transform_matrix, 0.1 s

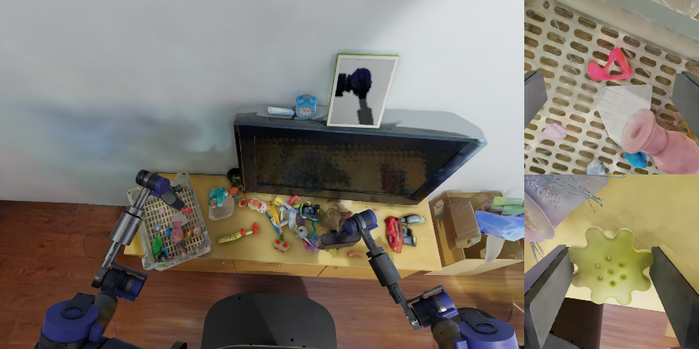R 429 -267 50, 0 1 -100, 16 -99 -1, 43. L 586 417 155, 14 -16 -98, -71 -71 2, 73. Camera 56 34 1436, 47 2 -88, 4 -100 0
right matrix: 0.986 0.164 0.002 0.429 0.164 -0.986 0.009 -0.267 0.003 -0.008 -1.000 0.050; gripper: 0.043
left matrix: 0.694 -0.706 0.141 0.586 -0.687 -0.708 -0.162 0.417 0.214 0.016 -0.977 0.155; gripper: 0.073

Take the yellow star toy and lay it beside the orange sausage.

right matrix: 0.984 0.178 -0.008 0.423 0.178 -0.984 0.008 -0.268 -0.007 -0.010 -1.000 0.022; gripper: 0.038
left matrix: 0.693 -0.707 0.141 0.586 -0.688 -0.707 -0.162 0.418 0.214 0.016 -0.977 0.155; gripper: 0.072
